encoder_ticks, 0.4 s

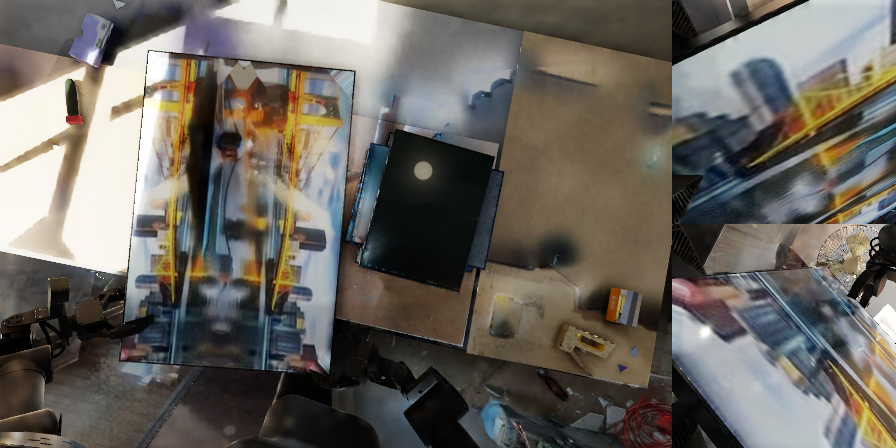R joints 21 -40 53 -94 -12 4 37, -45 15 -2, -23 84 -50, 82 -11 -56, 103. L joints 35 30 37 -33 8 -20 -87, -76 473 -10, 32 -63 -70, -27 -77 57, 103. Camera 285 99 785, 2 -3 -100, 34 -94 3
2289,1597,2648,978,1910,2088,2465,103,2448,2394,2465,1676,2140,1822,1058,103

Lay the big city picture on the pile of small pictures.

2288,1596,2650,986,1910,2078,2466,82,2450,2397,2454,1678,2152,1817,1063,83
